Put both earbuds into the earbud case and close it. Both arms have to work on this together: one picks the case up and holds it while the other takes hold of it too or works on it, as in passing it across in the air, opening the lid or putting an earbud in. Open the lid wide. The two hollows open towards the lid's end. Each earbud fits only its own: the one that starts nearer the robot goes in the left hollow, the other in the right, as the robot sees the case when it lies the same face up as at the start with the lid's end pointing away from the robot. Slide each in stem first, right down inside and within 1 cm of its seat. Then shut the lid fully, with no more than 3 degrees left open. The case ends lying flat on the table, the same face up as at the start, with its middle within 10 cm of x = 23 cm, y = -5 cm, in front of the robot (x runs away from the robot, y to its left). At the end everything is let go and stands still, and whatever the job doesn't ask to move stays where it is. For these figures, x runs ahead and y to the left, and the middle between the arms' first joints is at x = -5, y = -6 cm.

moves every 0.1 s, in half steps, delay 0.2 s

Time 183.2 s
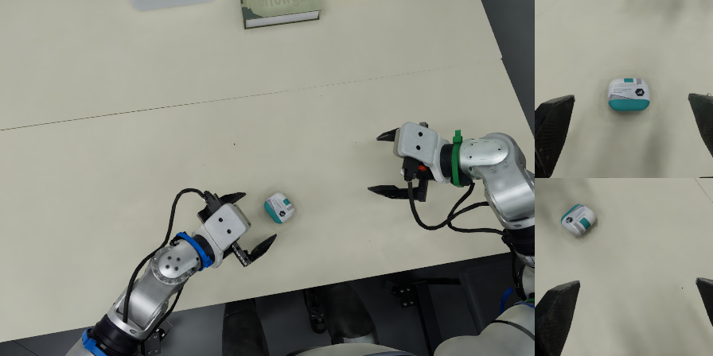C574 R546660301431571516524501597081e596633252 L500669281569550553560501420080e444638217

hold
hold
hold
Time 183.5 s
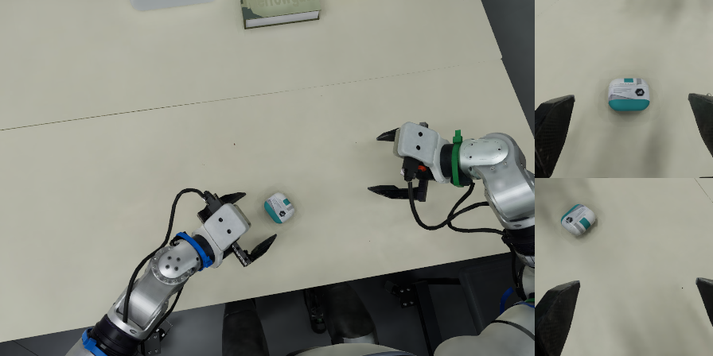C574 R546660301431571516524501597081e596633252 L500669281569550553560501420080e444638217

done
